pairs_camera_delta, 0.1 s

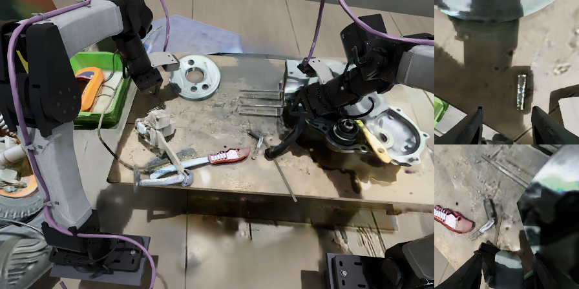R 198 -85 596, -48 23 85, 81 -26 53, 40. L -189 -161 718, 8 44 90, 54 74 -40, 38. Camera 618, -4 -47 -88

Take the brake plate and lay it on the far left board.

R: position x=+2 y=+1 z=+0 rotation rx=-0.3 ry=+0.7 rz=+0.0 grip=-1 | L: position x=-4 y=+13 z=-5 rotation rx=-3.0 ry=-0.8 rz=+1.0 grip=-1
